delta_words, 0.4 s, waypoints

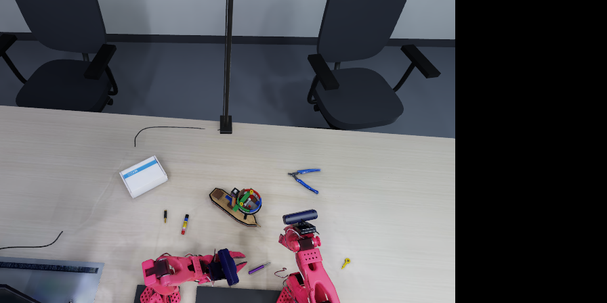R 183 788 250, -8 89 46, 56 -34 76, 15. L 67 837 197, 77 57 28, 20 20 -96, 12. Camera 878, 2 82 57, 100 -3 0

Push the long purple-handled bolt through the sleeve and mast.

R right 0 close 1 L right 13 down 8 near 20 tipnear 11 ccw 2 tipleft 3 close 1
